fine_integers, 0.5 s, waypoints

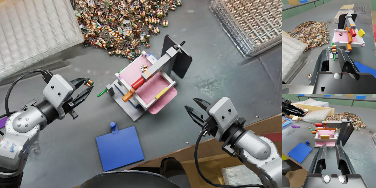R 241 -120 178, 66 63 -40, 69 -72 0, 22. L 289 142 178, 69 -59 -41, -68 -73 -10, 22. Camera 107 3 718, 28 0 -96, 2 -100 0
24124,-12007,17842,-21667,-8736,-14135,2217,28863,14196,17841,22092,-9463,14766,2242

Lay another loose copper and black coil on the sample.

24097,-11984,17834,-21666,-8755,-14122,2198,31653,5932,17708,23305,-14180,9207,0
